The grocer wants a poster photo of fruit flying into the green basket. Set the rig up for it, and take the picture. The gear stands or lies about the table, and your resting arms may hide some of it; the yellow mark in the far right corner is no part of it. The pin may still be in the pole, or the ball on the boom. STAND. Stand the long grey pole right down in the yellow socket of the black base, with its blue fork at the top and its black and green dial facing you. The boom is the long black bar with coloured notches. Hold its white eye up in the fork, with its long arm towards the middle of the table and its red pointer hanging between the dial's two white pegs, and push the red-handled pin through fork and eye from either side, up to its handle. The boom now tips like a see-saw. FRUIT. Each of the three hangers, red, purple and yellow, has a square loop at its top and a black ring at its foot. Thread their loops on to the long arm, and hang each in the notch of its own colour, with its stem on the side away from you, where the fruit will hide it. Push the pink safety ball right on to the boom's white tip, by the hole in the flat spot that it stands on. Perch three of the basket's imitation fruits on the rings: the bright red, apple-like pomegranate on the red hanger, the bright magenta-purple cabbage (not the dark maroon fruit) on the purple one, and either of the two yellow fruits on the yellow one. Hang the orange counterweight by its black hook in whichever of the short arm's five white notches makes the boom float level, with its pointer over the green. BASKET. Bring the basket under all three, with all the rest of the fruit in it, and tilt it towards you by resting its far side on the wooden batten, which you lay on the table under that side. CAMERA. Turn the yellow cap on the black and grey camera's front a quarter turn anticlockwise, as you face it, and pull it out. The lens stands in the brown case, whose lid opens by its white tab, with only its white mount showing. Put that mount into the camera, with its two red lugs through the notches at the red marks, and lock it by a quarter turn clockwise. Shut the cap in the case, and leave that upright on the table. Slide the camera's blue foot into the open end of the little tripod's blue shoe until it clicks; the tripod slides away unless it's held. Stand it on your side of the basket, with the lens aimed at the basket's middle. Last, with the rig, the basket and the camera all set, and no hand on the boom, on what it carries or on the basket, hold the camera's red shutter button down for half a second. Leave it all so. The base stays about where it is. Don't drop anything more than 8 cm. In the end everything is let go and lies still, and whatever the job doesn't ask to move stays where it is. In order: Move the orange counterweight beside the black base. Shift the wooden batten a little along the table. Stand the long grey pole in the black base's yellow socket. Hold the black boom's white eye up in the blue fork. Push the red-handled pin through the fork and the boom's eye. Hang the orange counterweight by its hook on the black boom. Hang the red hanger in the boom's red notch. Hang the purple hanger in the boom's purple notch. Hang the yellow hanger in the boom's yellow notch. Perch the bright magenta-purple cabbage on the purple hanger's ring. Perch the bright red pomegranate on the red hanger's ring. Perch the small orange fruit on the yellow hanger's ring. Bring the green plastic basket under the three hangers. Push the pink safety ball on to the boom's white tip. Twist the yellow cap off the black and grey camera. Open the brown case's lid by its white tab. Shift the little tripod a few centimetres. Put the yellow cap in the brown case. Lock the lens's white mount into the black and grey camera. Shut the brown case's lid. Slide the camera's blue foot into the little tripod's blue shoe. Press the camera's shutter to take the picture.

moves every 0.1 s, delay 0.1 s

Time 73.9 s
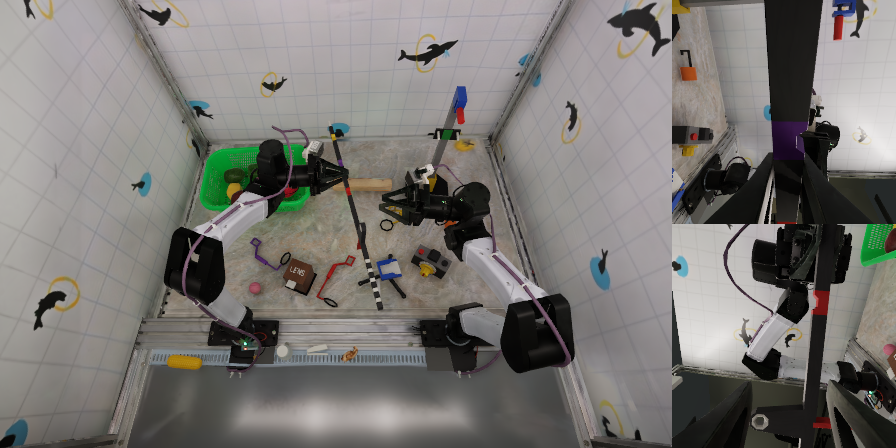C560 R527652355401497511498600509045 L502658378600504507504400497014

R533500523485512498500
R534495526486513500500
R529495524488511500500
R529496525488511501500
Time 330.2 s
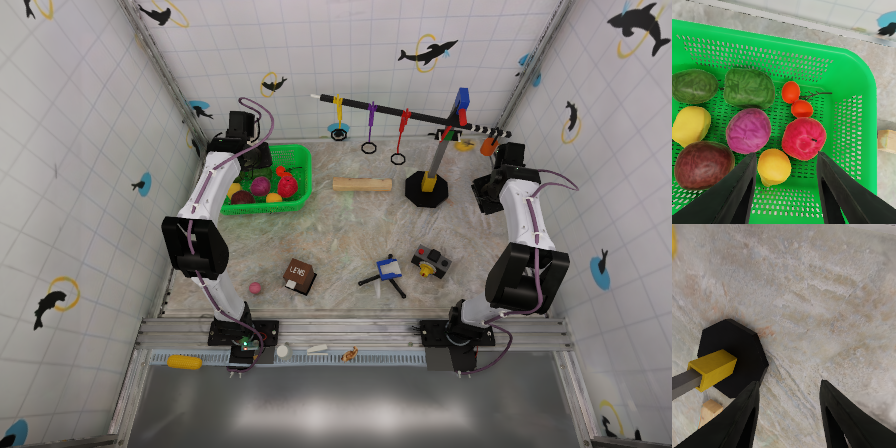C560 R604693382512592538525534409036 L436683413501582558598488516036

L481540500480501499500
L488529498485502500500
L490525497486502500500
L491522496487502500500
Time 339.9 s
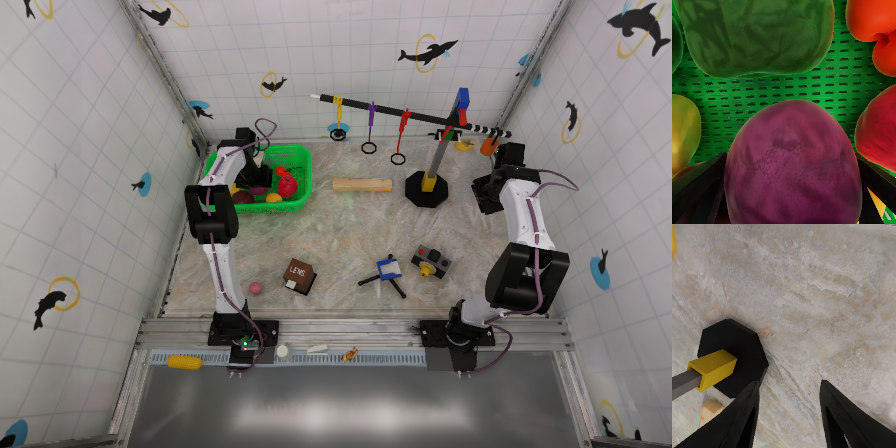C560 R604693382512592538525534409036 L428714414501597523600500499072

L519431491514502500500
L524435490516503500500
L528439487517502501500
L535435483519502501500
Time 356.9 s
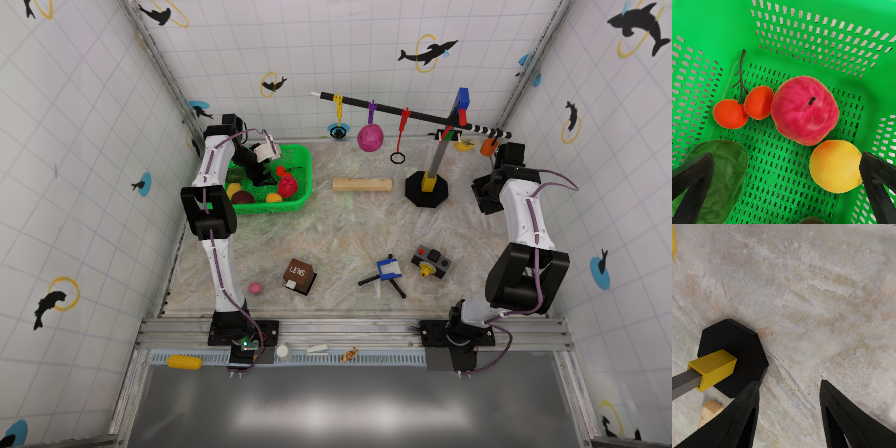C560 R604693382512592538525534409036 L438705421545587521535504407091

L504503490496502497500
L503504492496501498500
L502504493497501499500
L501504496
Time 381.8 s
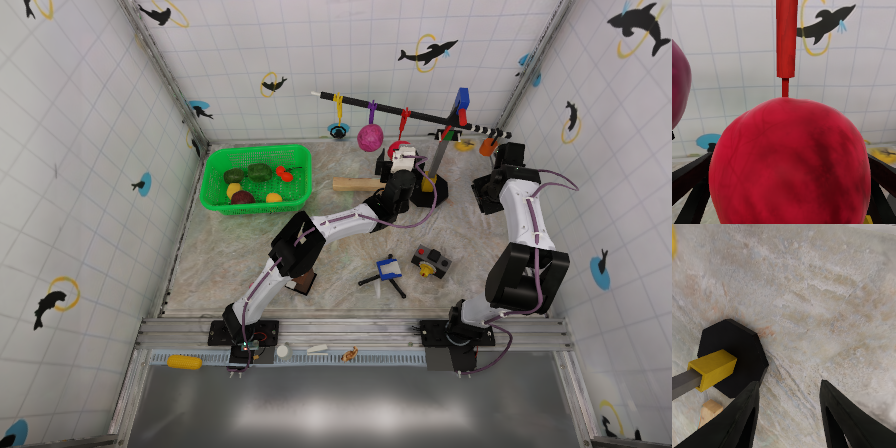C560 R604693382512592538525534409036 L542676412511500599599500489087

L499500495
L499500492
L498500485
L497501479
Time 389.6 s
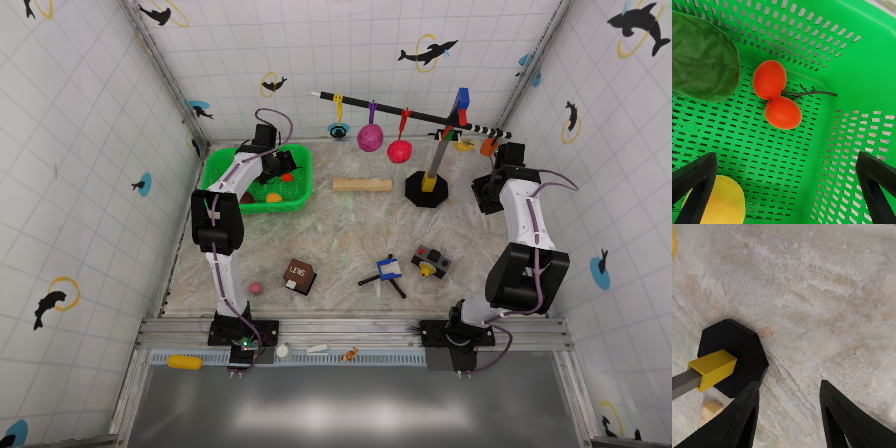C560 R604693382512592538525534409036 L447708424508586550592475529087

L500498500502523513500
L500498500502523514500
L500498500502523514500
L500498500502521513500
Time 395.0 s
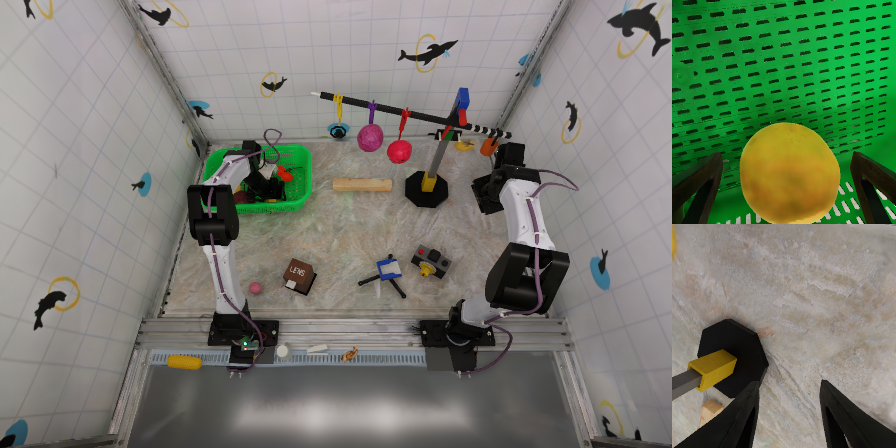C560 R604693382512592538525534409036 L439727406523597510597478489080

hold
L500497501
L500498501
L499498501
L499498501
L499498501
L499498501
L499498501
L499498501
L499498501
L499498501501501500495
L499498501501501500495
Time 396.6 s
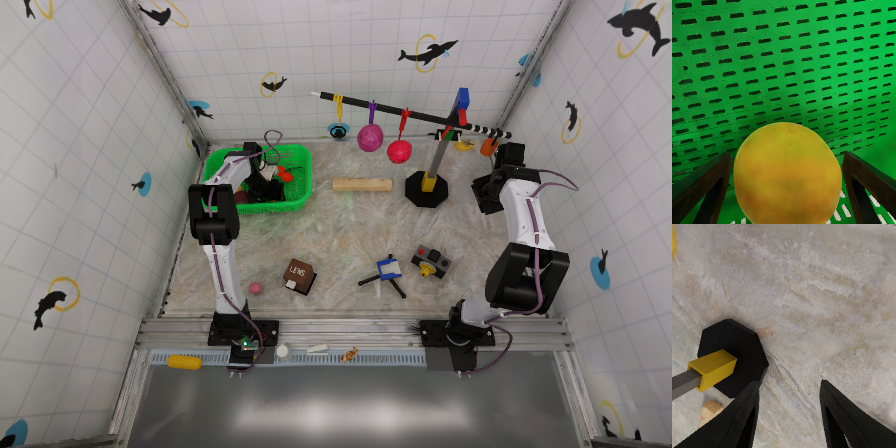C560 R604693382512592538525534409036 L439727406524597510597477490067

L500498501501500500492
L500498501501500500492
L500498501501500500492
L500498501501500500492
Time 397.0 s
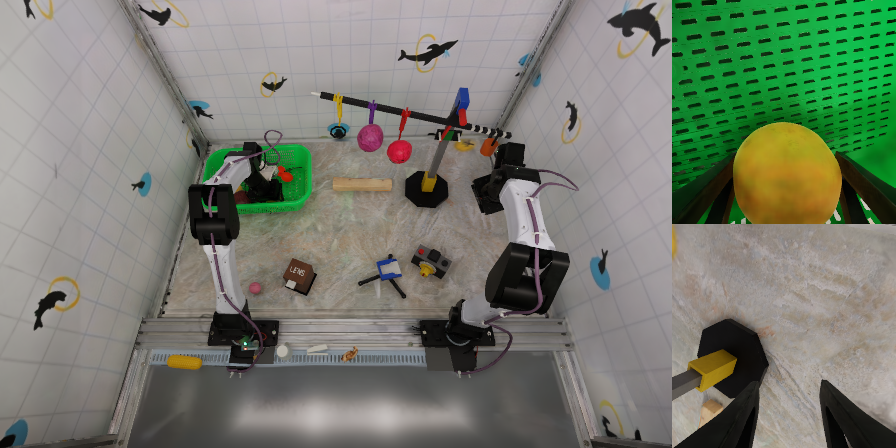C560 R604693382512592538525534409036 L439727406524597510597477490057

L500499501500500500492
L500499500500500500492
L500498500500500500492
L500499500500500500495
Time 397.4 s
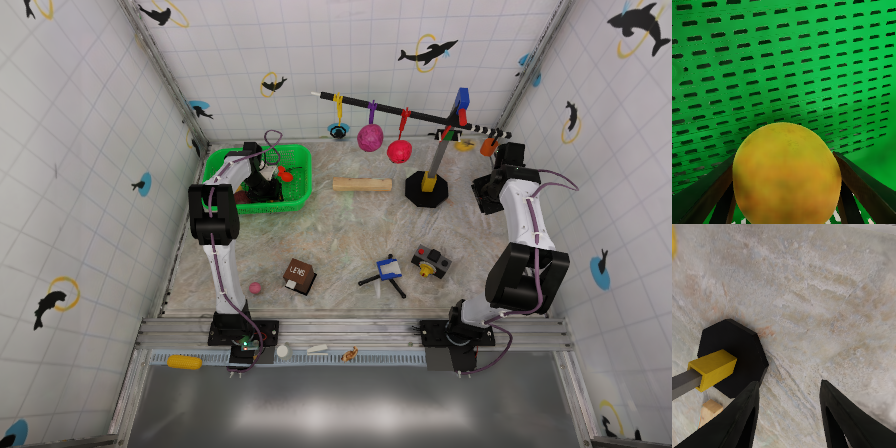C560 R604693382512592538525534409036 L439727406524597510597477490054

L500499500500500500506
hold
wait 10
L496486500
L491472499501500500500
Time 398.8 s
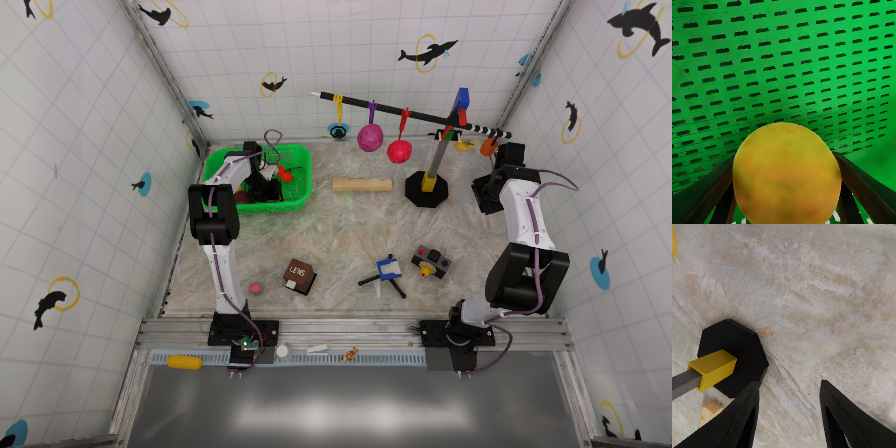C560 R604693382512592538525534409036 L439726406524597511597477490054

L489460496
L487454490
L490449487500500501500
L495446487502500502500
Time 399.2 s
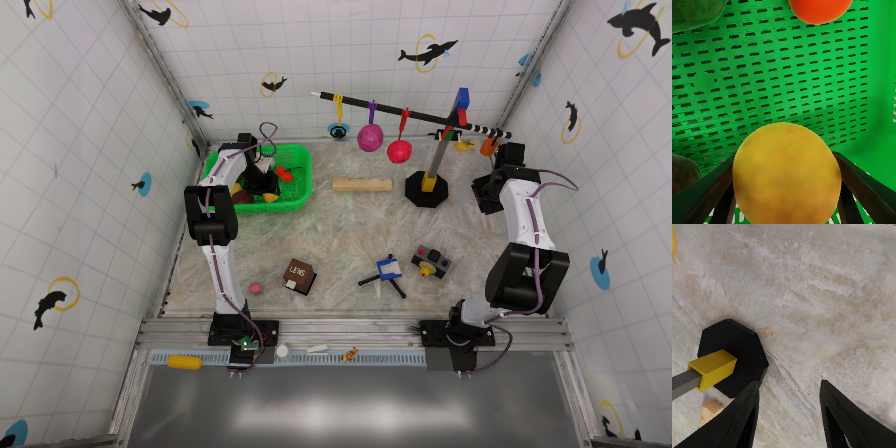C560 R604693382512592538525534409036 L437717408524596513597477490054

L502449489504500504500
L506454491505499505500
L510459494507497506500
L517461496509497507500
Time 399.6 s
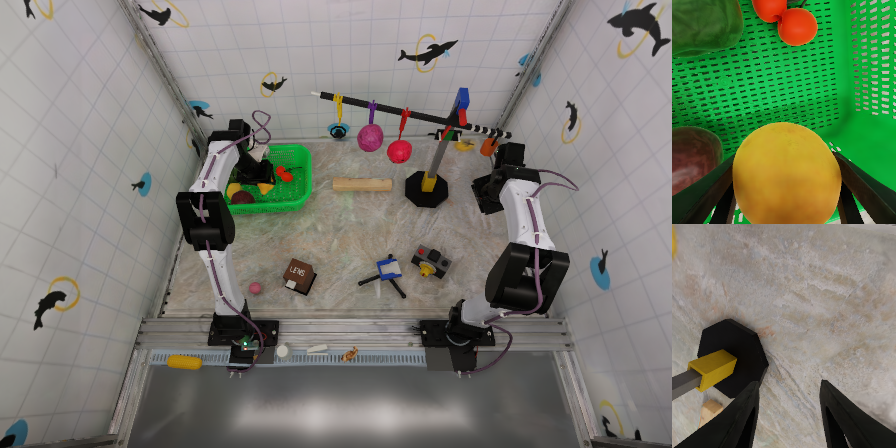C560 R604693382512592538525534409036 L437703408523595520597479488054

L524459498513496507500
L528455500517496506500
L534452500521496505500
L539452501525496504500
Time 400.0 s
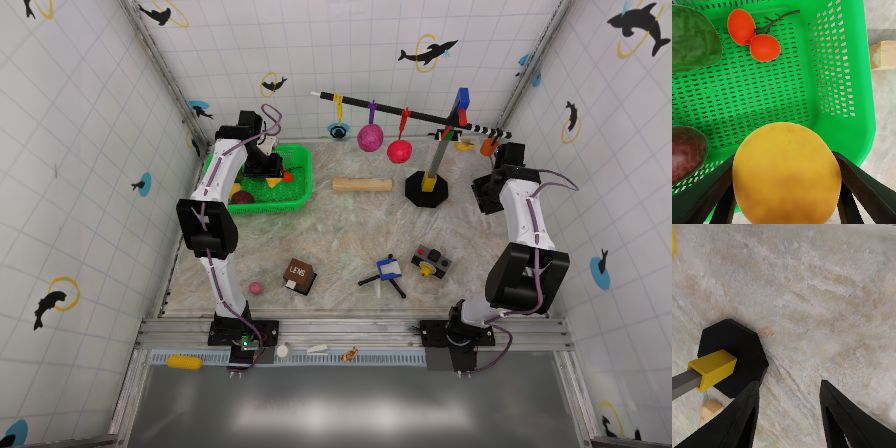C560 R604693382512592538525534409036 L447691407520593531598484485054

L542456500527495503500
L543458501529495502500
L539458501530492501500
L535455501532490501500
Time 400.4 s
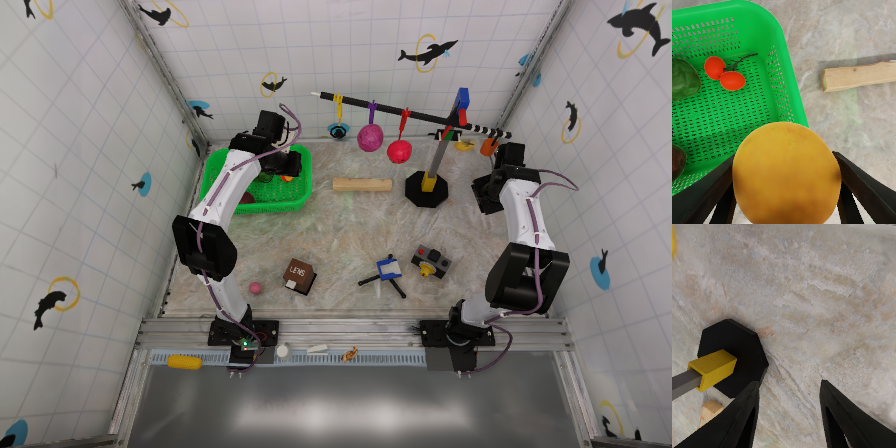C560 R604693382512592538525534409036 L465678402519583553597491478054

L529451501533488500500
L525447501534486499500
L523442501534485498500
L522439501534485497500
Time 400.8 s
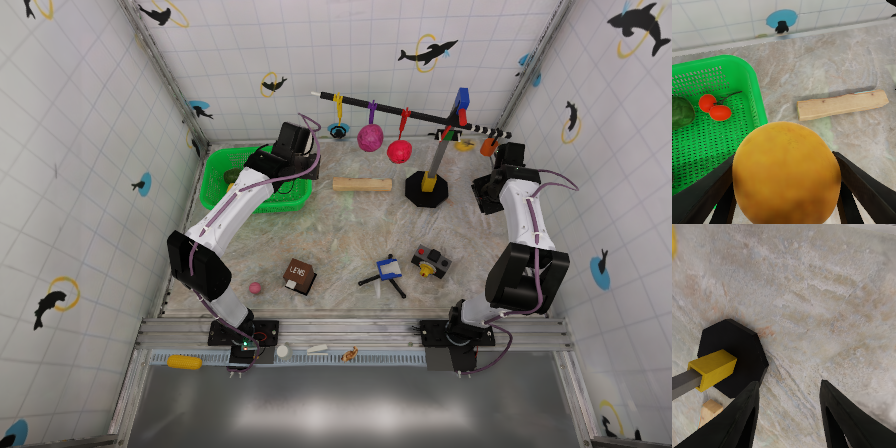C560 R604693382512592538525534409036 L477668398517569571598497479054

L525438501534486495500
L527438501533488494500
L525444506530489494500
L523450511526491494500
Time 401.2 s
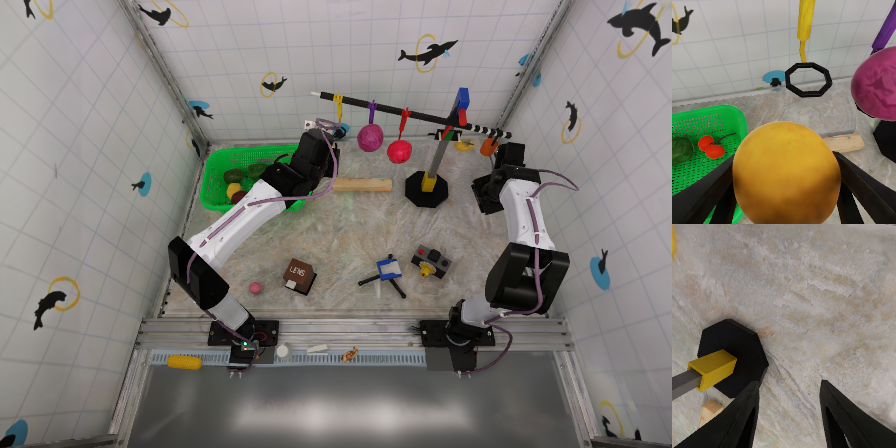C560 R604693382512592538525534409036 L491653396516544588598500482054

L515463524521492495500
L511474534516493496500
L507488540511494498500
L504497539508495499500
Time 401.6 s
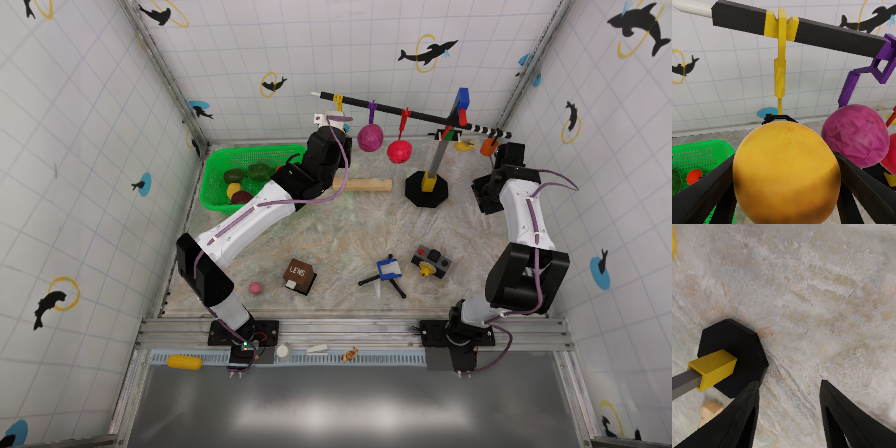C560 R604693382512592538525534409036 L497646400516531594599499484054

L498498531507495499500
L498498527506496499500
L501497524506497498500
L503497523505498498500
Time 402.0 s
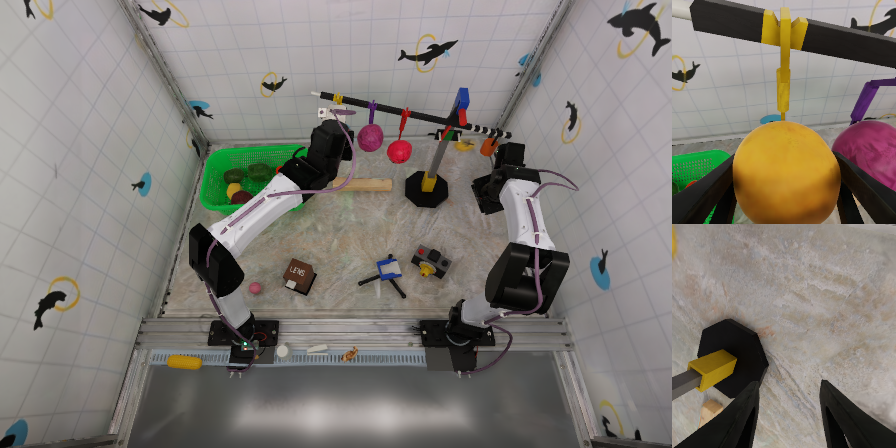C560 R604693382512592538525534409036 L497647408513529595599500486054

L502500522505498498500
L501501520504498498500
L501501519504498498500
L501499517505498498500
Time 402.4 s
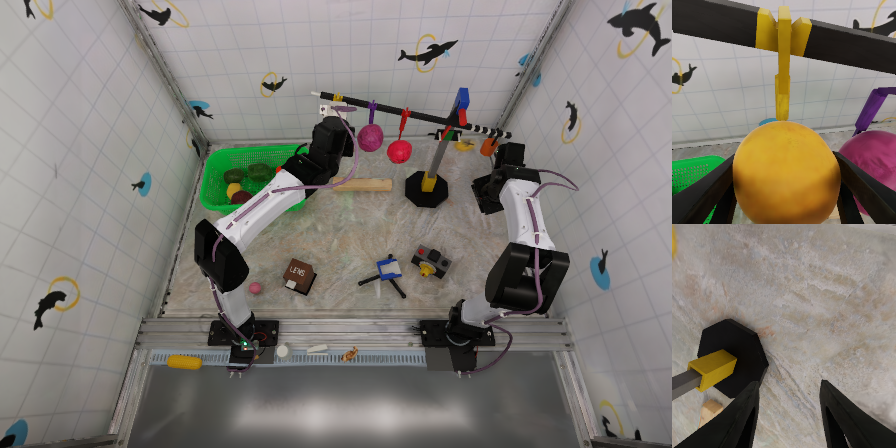C560 R604693382512592538525534409036 L497649411513529595599500487054

L501499517505498498500
L501500517505498499500
L501500516504498499500
L501499515504498499500
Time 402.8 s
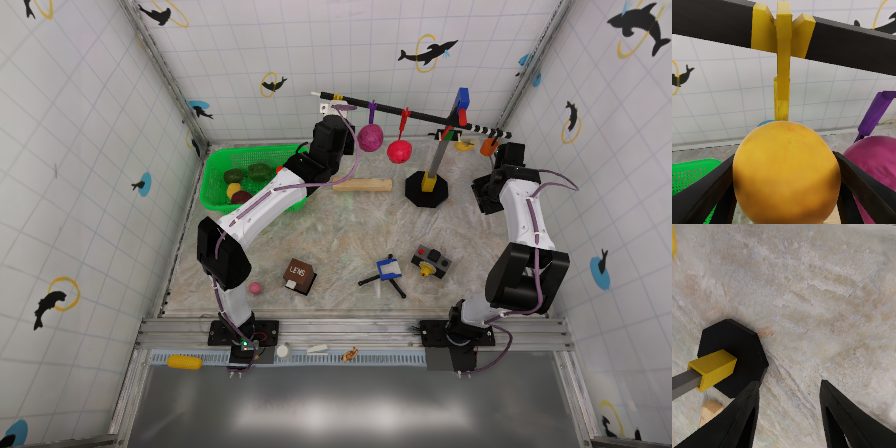C560 R604693382512592538525534409036 L498650413513529595599500486054

L500498513504498498500
L500498512504497498500
L499499512504497499500
L499499511504497499500
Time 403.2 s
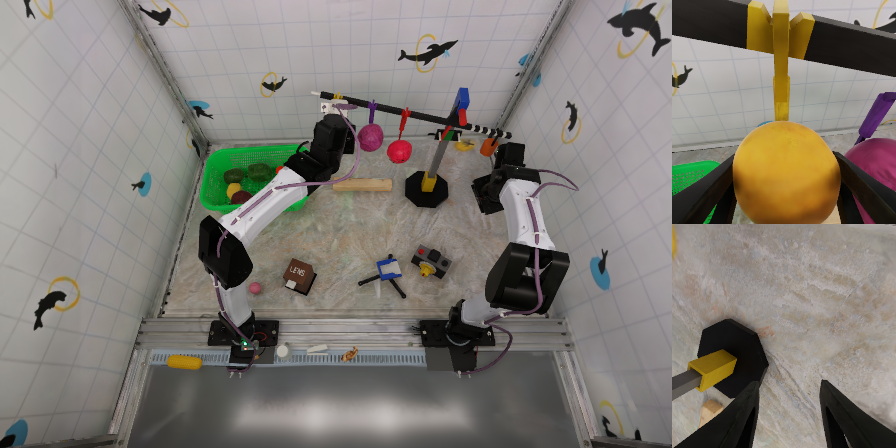C560 R604693382512592538525534409036 L498650414513529595599500486054

L499499511504497499500
L499498511504497499500
L499499511504497499500
L498499509503497499500
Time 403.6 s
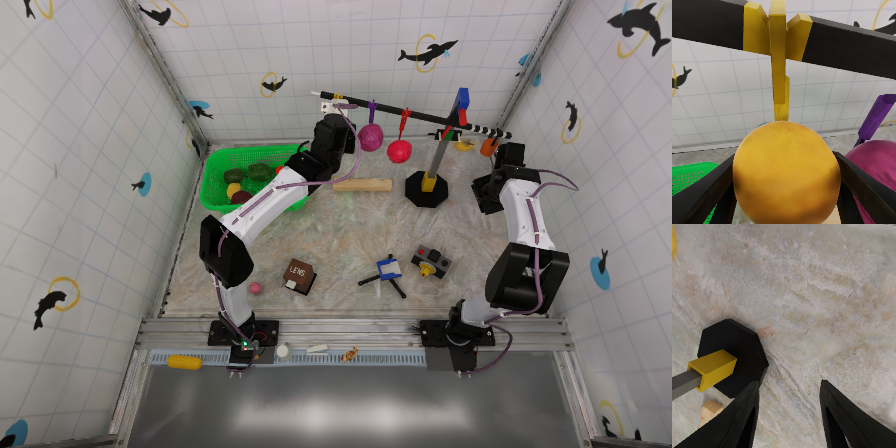C560 R604693382512592538525534409036 L499650415513528595599500486054

L497498506503498499500
L497497503502498499500
L497497501
L498500500
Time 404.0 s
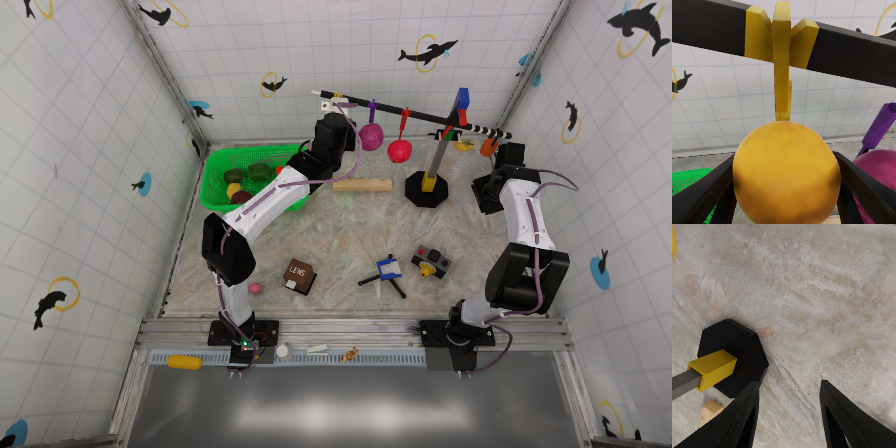C560 R604693382512592538525534409036 L498649417513525596599499487054

hold
hold
hold
hold
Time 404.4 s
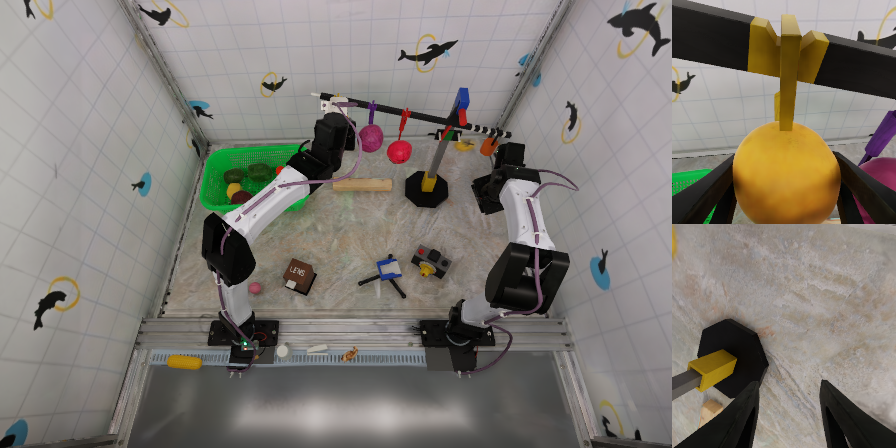C560 R604693382512592538525534409036 L498649417512525596599499488054

hold
hold
hold
hold
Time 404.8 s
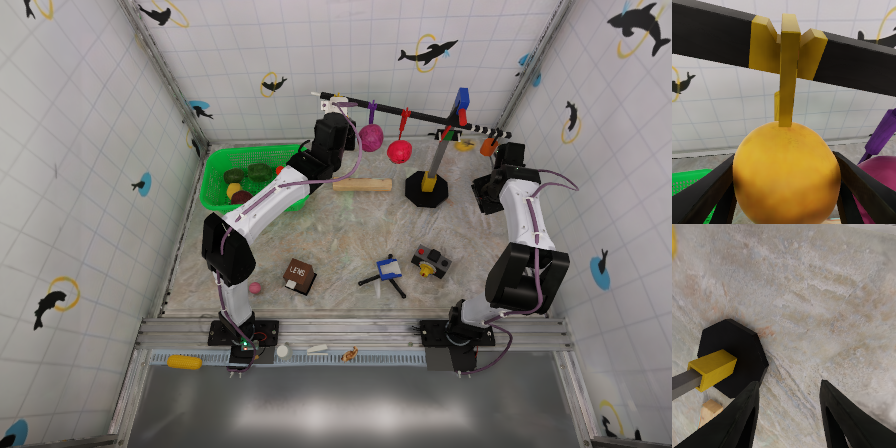C560 R604693382512592538525534409036 L498649417512525596599499488054

hold
hold
hold
hold
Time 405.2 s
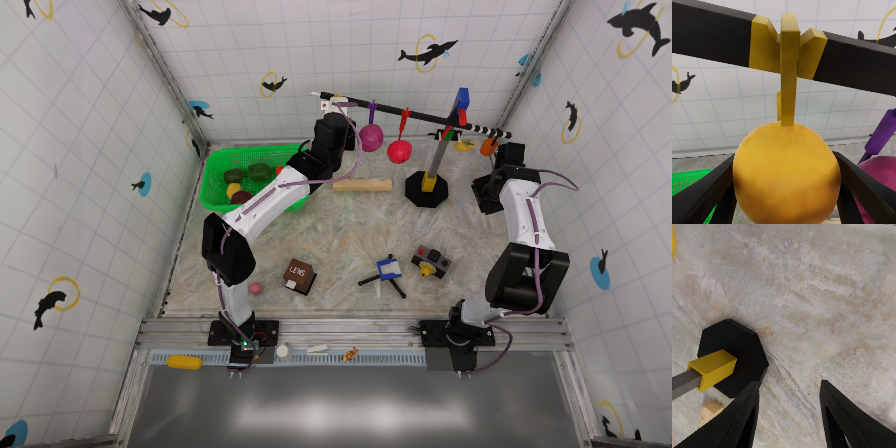C560 R604693382512592538525534409036 L498649417512525596599499488054

hold
hold
hold
hold
hold
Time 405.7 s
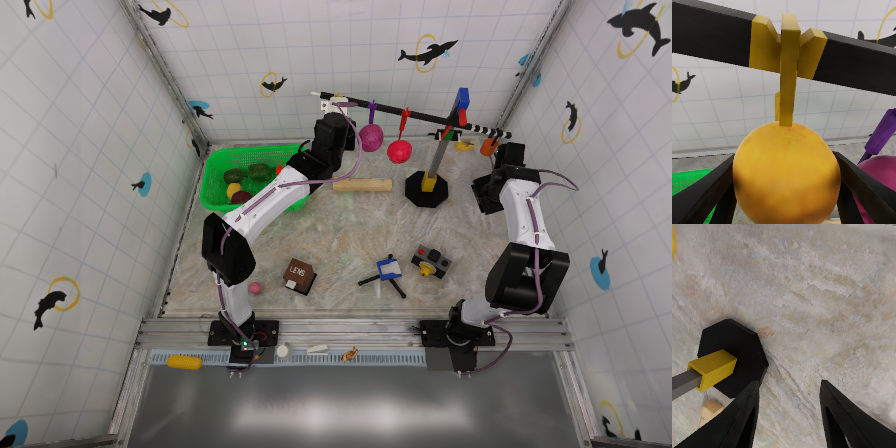C560 R604693382512592538525534409036 L498649417512525596599499488054

hold
hold
hold
hold
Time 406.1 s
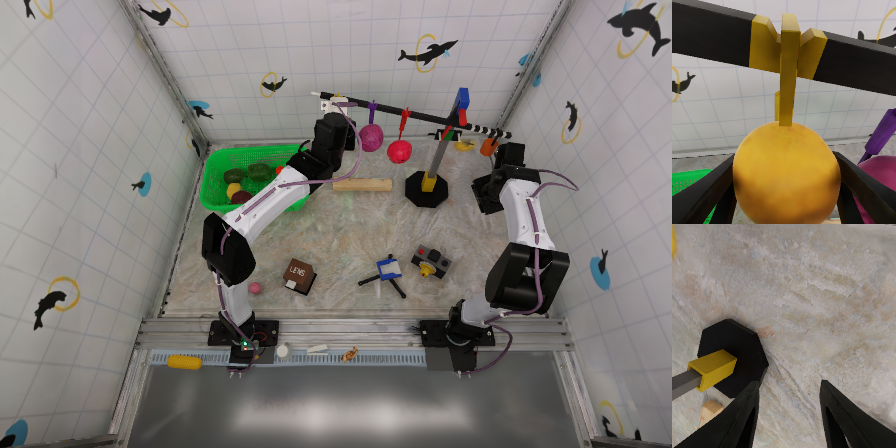C560 R604693382512592538525534409036 L498649417512525596599499488054

hold
hold
hold
hold
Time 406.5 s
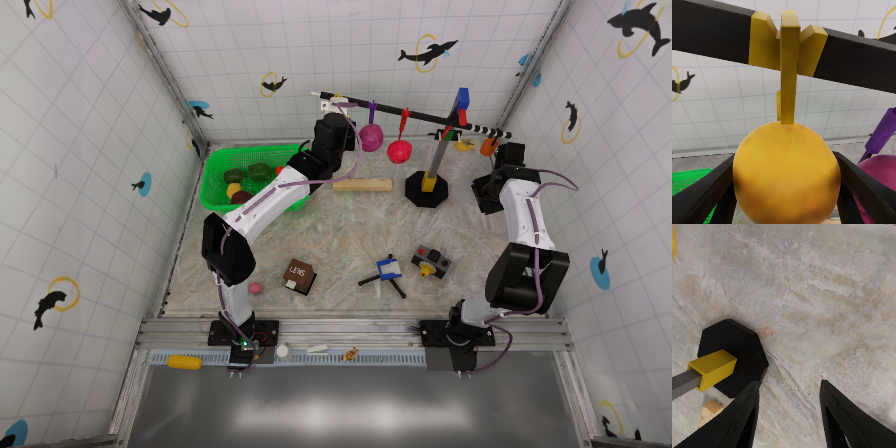C560 R604693382512592538525534409036 L498649417512525596599499488054

hold
hold
hold
hold
hold
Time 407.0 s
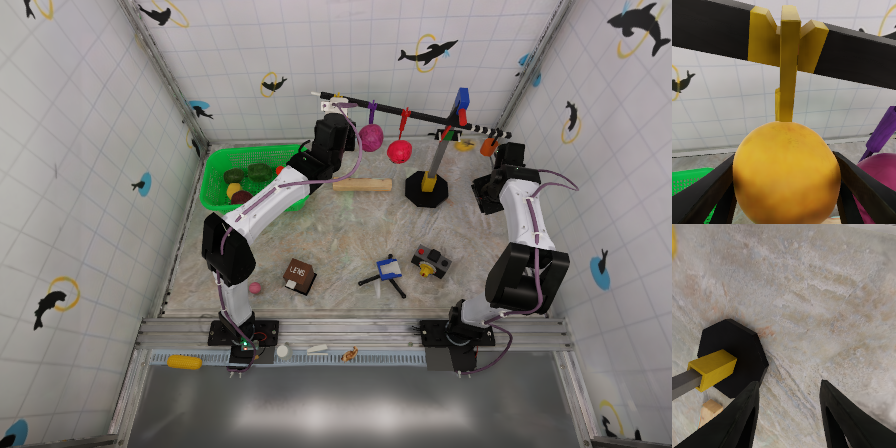C560 R604693382512592538525534409036 L498650417512525596599499488054

hold
hold
hold
hold
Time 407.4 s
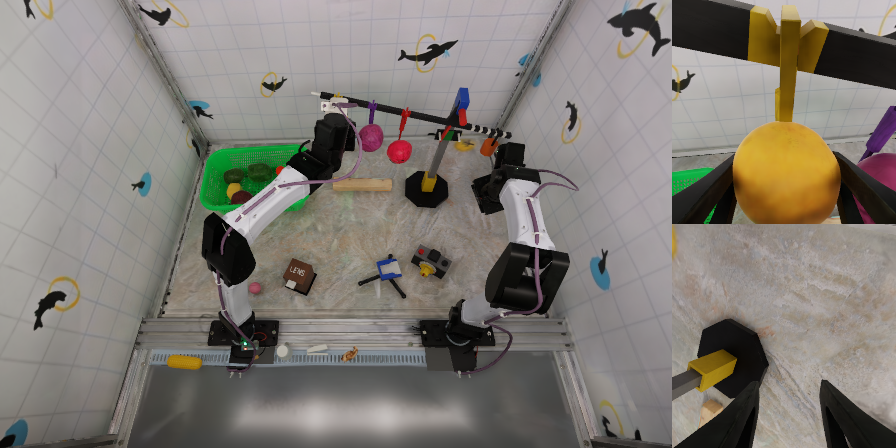C560 R604693382512592538525534409036 L498650417512525596599499488054

L499501500
L498503500
L497504500
L497502501
L498498502
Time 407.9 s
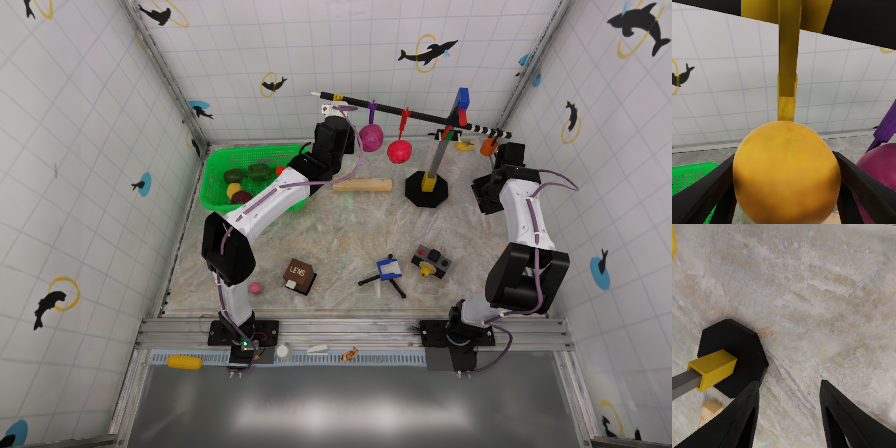C560 R604693382512592538525534409036 L497654417511528595599501489054

L500496503503500498500
L502492503504501497500
L502492503504501497500
L502495503504501497500
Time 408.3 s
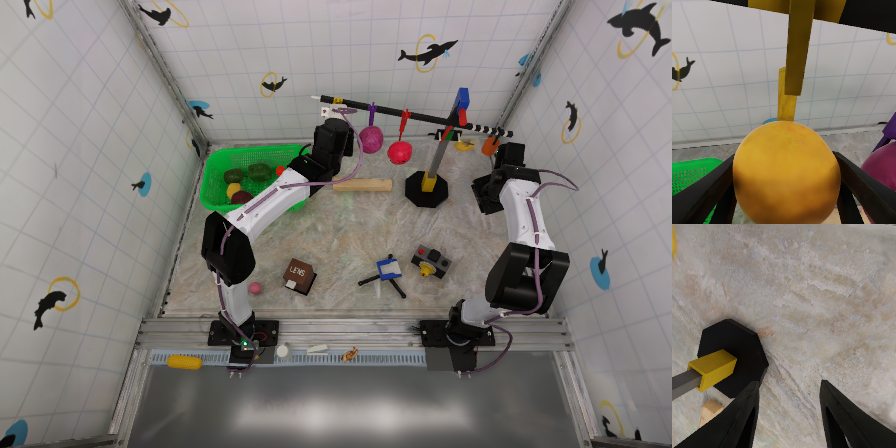C560 R604693382512592538525534409036 L497656417510529595599501489054

L503497502503501497500
L503496502504501497500
L504494502504501497500
L504493502504501497500
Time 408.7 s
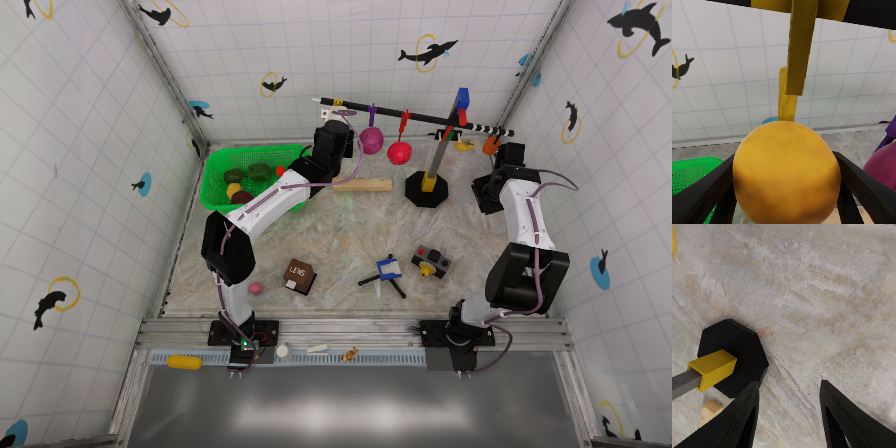C560 R604693382512592538525534409036 L497658418510529595599501489054

L503491501504501497500
L503491501504501497500
L503492501503501498500
L503490501503501498500
